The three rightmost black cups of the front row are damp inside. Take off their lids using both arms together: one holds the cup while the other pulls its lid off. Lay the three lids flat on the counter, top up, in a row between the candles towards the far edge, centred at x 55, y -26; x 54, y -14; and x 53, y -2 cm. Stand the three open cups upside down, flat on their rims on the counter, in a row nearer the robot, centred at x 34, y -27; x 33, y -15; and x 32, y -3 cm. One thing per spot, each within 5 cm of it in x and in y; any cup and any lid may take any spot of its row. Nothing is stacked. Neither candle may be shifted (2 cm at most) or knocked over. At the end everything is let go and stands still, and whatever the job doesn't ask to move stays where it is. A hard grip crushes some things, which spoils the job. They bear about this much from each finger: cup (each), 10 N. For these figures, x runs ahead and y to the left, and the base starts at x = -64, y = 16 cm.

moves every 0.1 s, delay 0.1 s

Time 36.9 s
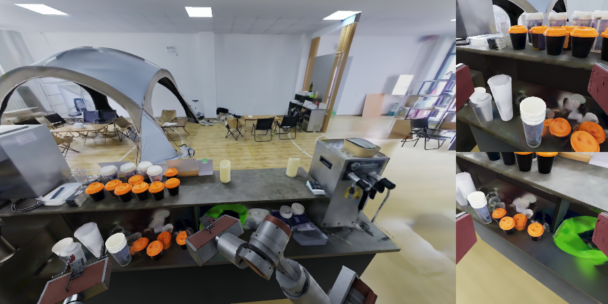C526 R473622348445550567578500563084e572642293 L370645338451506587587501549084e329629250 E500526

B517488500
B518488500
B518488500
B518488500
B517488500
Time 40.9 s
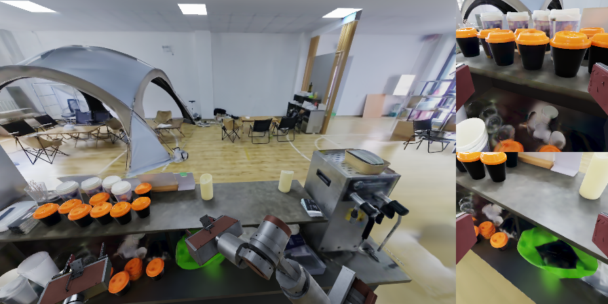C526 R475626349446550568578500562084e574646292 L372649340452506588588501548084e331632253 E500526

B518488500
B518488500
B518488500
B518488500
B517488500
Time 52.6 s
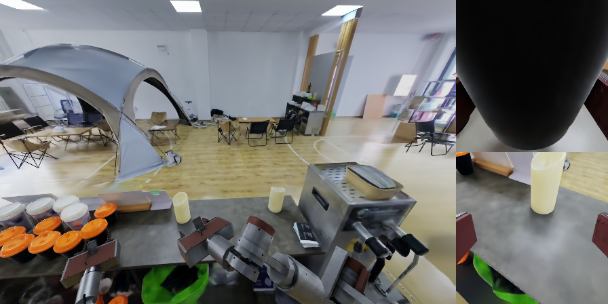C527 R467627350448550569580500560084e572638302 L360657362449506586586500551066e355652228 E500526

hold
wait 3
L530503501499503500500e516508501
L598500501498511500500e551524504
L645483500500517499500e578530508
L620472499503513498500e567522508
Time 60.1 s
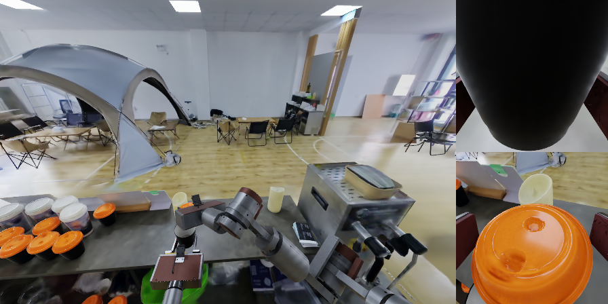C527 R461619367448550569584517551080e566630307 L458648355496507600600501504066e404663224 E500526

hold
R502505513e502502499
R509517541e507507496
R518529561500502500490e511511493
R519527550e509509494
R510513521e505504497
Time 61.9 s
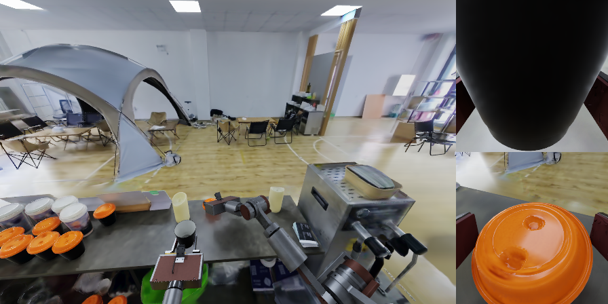C527 R478658413448550569584517551080e572638301 L458648355496507600600501504066e404663224 E500526

R502502502
hold
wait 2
R500505500501501500490 L500499500499502523500
R501510501 L500499500498503545500
R501512501 L500499500498503548500
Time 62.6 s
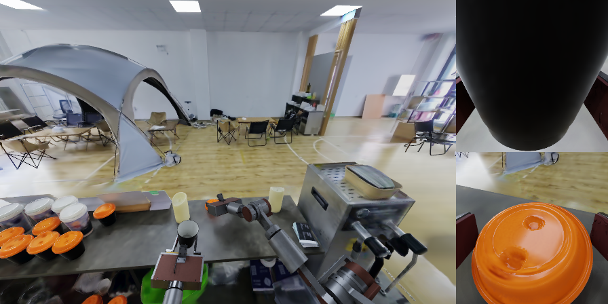C527 R480661415448549570585517551080e572639300 L459648354496507600596526502066e404663224 E500526

R501512501 L500500500498504550500
R500510500 L500500500498504549500
R500509500e506499504 L500500500499503549500e500500499
R500505500500500499514e507498506 L500499500499503549500e502499497
R500500500500500499505 L499500500498503549500
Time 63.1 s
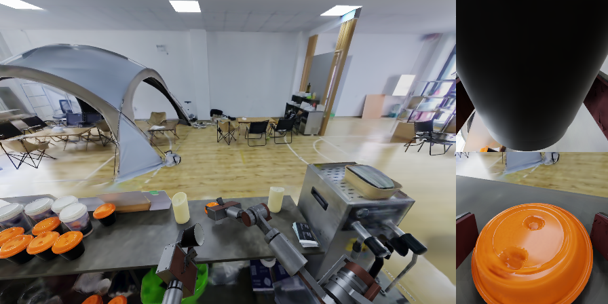C527 R479666414448549570585517551082e573639299 L458648354496506600522597495066e402664227 E500526

L500500500498504549500
L500500500498504549500
R502497499 L500500500499503549500e502499498
R503493497 L500499500499503548500e504499495
R502494498 L500500500499502527500
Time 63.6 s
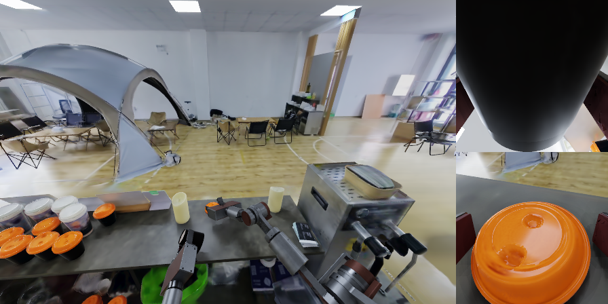C527 R480665414448550570585516551085e574639300 L458647354496506600439579493066e401664228 E500526

R501495498e508498505 L499500500499502524500
R502493498e509498506 L500500500498502536500
R503493499 L500500500499502530500e505499495
R501494499 L500499500499502526500e505499492
R500494499 L500500499499502527500
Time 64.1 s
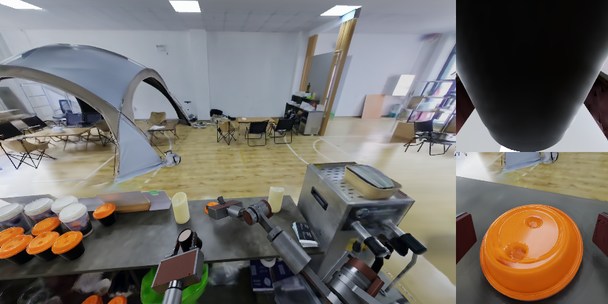C527 R481663413449550570585516551085e577639301 L458647354497506600406533495066e401664227 E500526

R501494499 L499500500499502525500
R501495499 L499500500499501522500
R500493498 L500497500500500510500e508499493
R500490497 L500495500e510498491
R501489497e506497505 L500494500
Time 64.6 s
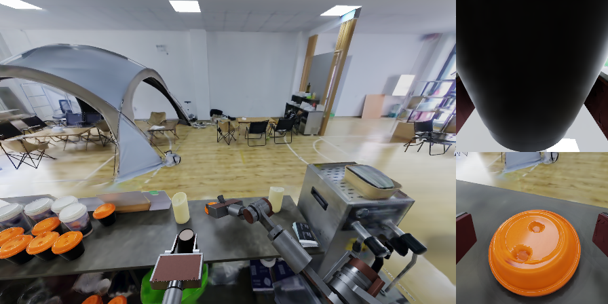C527 R481660412449550570585516551085e577639301 L458647354497506600400499497066e402664226 E500526

R501488498e507497506 L500493500
R500493499 L499497500
L500499500
hold
hold
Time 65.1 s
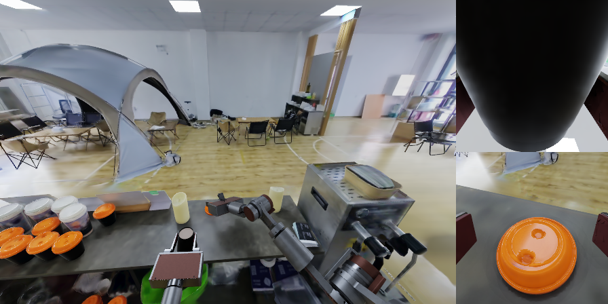C527 R481656411449550570585516551085e579638303 L458645354497506600400499497066e404664225 E500526

R497496496e500500500
R490486485500498499500e499499501
R481475470501496498500e499498502
R476467456501495497500e499497503
R476463444501495496500e498496504
R479461433503495495500e498495505
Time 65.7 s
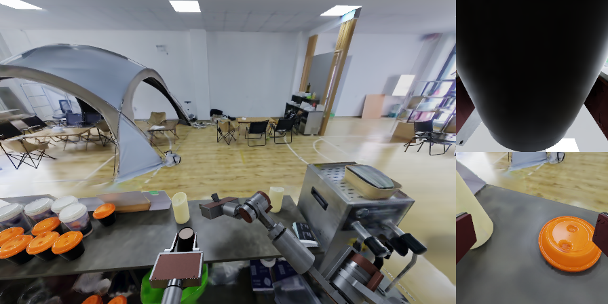C527 R474645396447552567582513555085e578637304 L458645354497506600400499497066e404664225 E500526

R486463427503495495500e499495505
R495469427503497495500e498495505
R502474429504498496500e498495505
R507479435505499497500e499495505
R511485447504500498500e498496504
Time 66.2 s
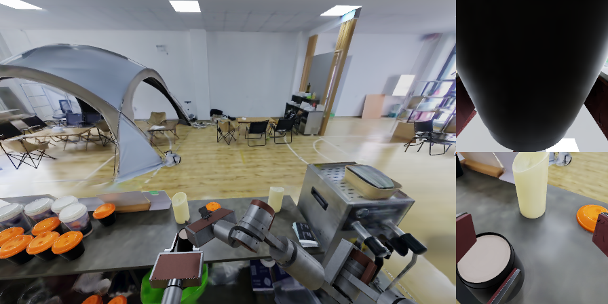C527 R470628358447552567580504560085e577635306 L458645354497506600400499497066e404664225 E500526

R511491461503500498500e499497503
R507495478e499498502
R503497492e500499501
hold
hold
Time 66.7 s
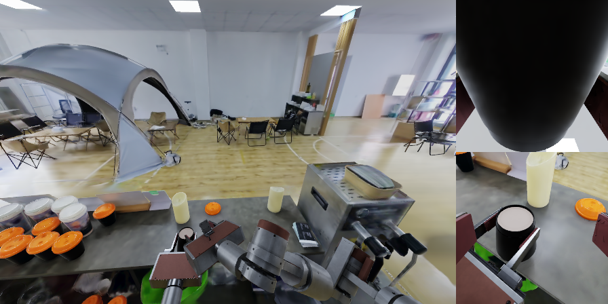C527 R474624344448551569580499560085e577634308 L458645354497506600400499497066e404664226 E500526

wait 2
L510500503501503500500e501500505
L538499512503508499500e507501518
L571499521505515498500e515502535
L596499525506521498500e520500547
L611502524506526499500e524497556
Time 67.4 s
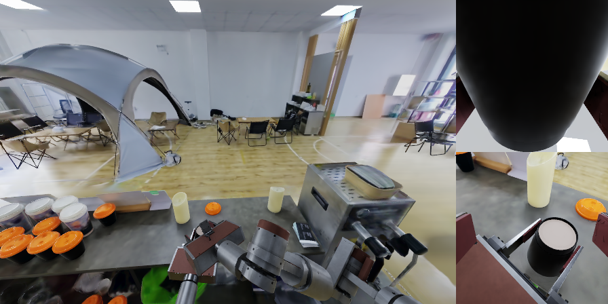C527 R474624344448551569580499560085e577634308 L480646360513502599401501513066e408664236 E500526

L614505519504527500500e526492559
L606509513502526502500e525488558
L590510508500523502500e523486552
L566511505499517502500e518487540
L538506502499510501500e511491524
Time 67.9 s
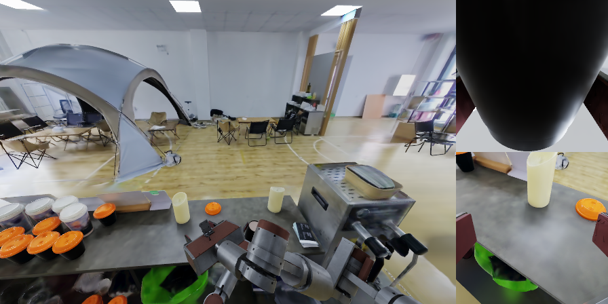C527 R474624344448551569580499560085e577634308 L536653368558500582418500558066e420660263 E500526

L514501501500504501500e504496510
L503499500
L500500500
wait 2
L501504501
L501508501
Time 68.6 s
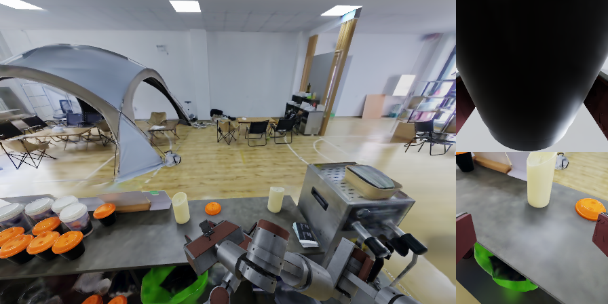C527 R474624344448551569580499560085e577634308 L540654368561501580420499561066e422658268 E500526

L500507501
L500507501
L500506501e503500496
L500506500e504501494
L500504499500500500518
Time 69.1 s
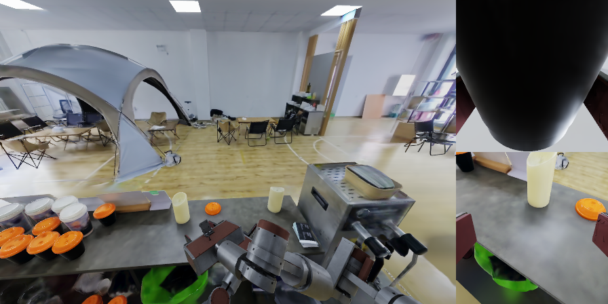C527 R474624344448551569580499560085e577634308 L540657369561500580420499561066e422658268 E500526

L500501500501500500518
L500500500500500500506
hold
hold
hold
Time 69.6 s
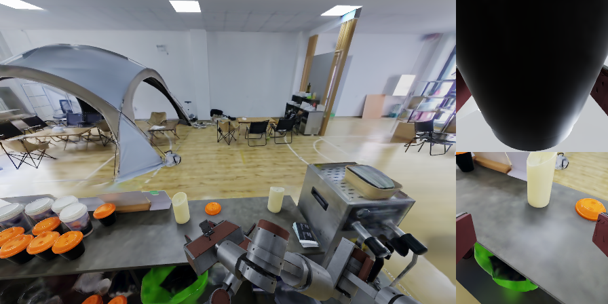C527 R474624344448551569580499560085e577634308 L540657368561500579421499561084e423658268 E500526

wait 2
L497499496
L494498492
L493497490
L492498490
L492499490
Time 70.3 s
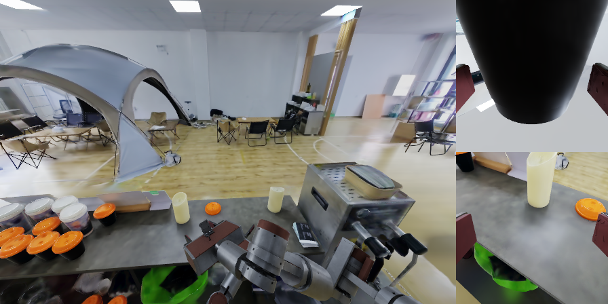C527 R474624344448551569580499560085e577634308 L538656365561500580420499561084e421659263 E500526

L493499491e499504483
L496499494e501502487
L497498494
L496497493
L496497494
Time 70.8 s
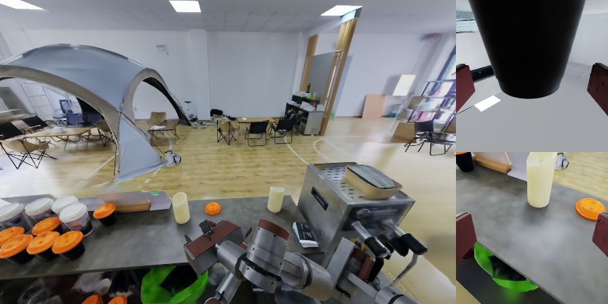C527 R474624344448551569580499560085e577634308 L535655361561500580420499561084e420661258 E500526

L496495494
L495493493
L495491493
L496491494
L496490494
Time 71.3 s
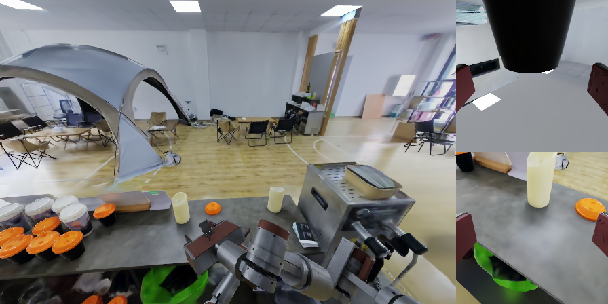C527 R474624344448551569580499560085e577634308 L533651358561500580420499561084e419662253 E500526

L496490494
L498494497486500481500
L500498499473500464500
L500500500470499461500
L500500500470500460500
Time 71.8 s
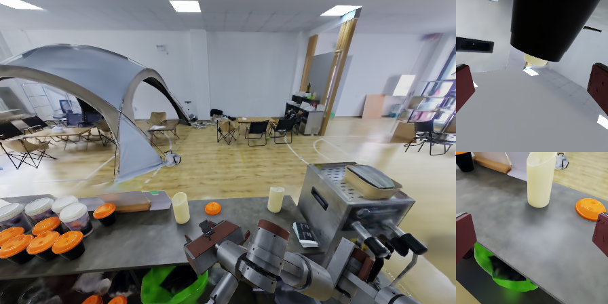C527 R474624344448551569580499560085e577634308 L531649356560500580431550552084e422662245 E500526

L500500500470500460500e503499496
L500500499470500461500e499500501
L500499500470500461500
L500499500470500460500
L500499500470500459500e502499497
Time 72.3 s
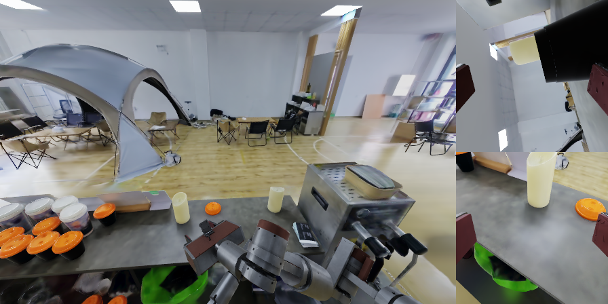C527 R474624344448551569580499560085e577634308 L531649356560500580487599509084e426661240 E500526

L500500500470500460500e496501504
L500500500471500462500
L500500500471500461500
L500499500470500460500e504498496
L500500500470500461500e500500499
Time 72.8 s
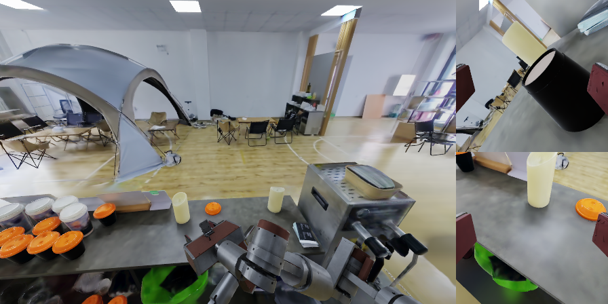C527 R474624344448551569580499560085e577634308 L532649356560500580559567456084e430660236 E500526

L500500500470500460500
L500499499471500461500
L501499499484500478500
L500500500497500496500e498501502
hold
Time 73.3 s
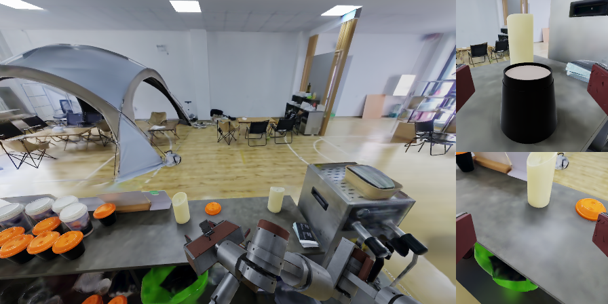C527 R474624344448551569580499560085e577634308 L532649356560500580580500440084e433659233 E500526

hold
hold
hold
L485505504499497500500e494501497
L445520512497490502500e476506489
L396531518496481503500e454510480
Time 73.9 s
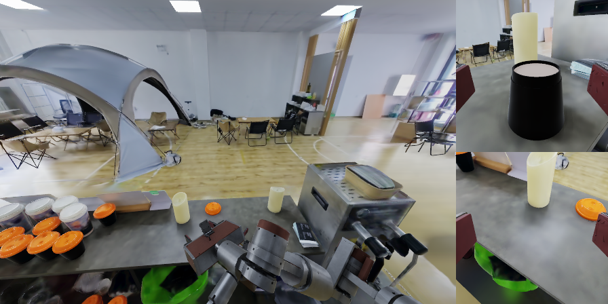C527 R474624344448551569580499560085e577634308 L526651358556501583583501444084e429660232 E500526

L357532517496474504500e436509473
L335519510499471505500e425505470
L338498500503472503500e424498472
L354480493506475503500e429492476
L392472490506482502500e445490483
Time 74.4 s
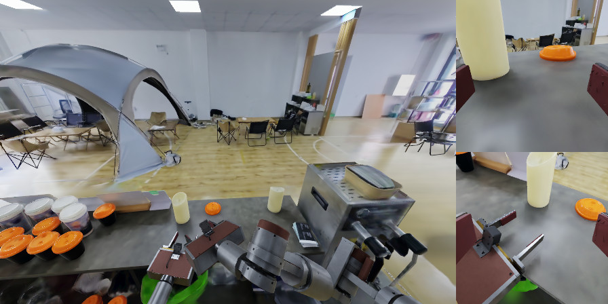C527 R474624344448551569580499560085e577634308 L447657363511503599599504489084e397662219 E500526

L435479492504490502500e465492490
L476491496502497501500e486496496
L496499499
hold
hold
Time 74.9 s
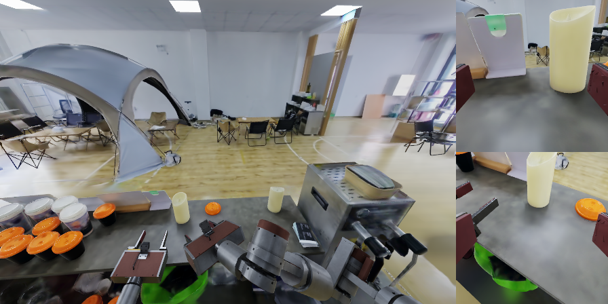C527 R474624344448551569580499560085e577634308 L423650361497498600600506503084e381659213 E500526

hold
L476509497498495499500e496497494
L418526487494483497500e480489479
L360535469492472495500e464478465
L336526451495468496500e457470459
L403511467498481499500e474480475
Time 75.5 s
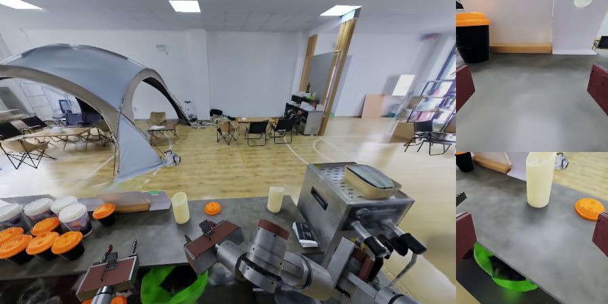C527 R474624344448551569580499560085e577634308 L372661348462507592593501538084e373653205 E500526

L426499470500485500500e480483483
L427495469501485500500e481483484
L463497484500492501500e490491492
L494500497
hold
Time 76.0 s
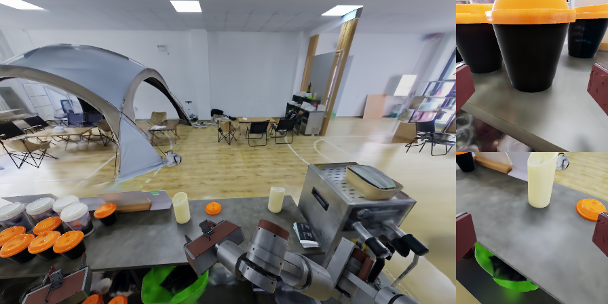C527 R474624344448551569580499560085e577634308 L348661338447507584585501553084e364646197 E500526

hold
hold
R498501502 L497501505
R497502503 L494503509
R497502504e496508490 L493503511
R497501504e495510488 L493503511
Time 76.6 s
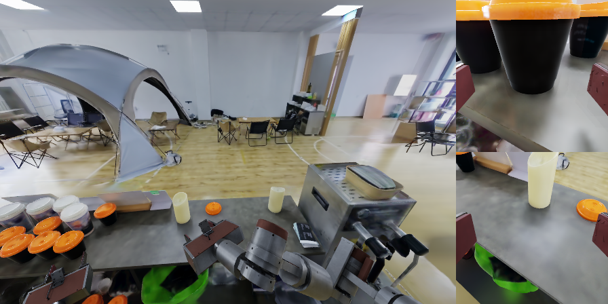C527 R473624345448550569580499560085e577634307 L346662340446507584584501554084e363646199 E500526

R496502503 L493503512
R496502504 L494503511
R497502504 L494503511
R497502504 L493503512
R496502505e497504494 L493502512
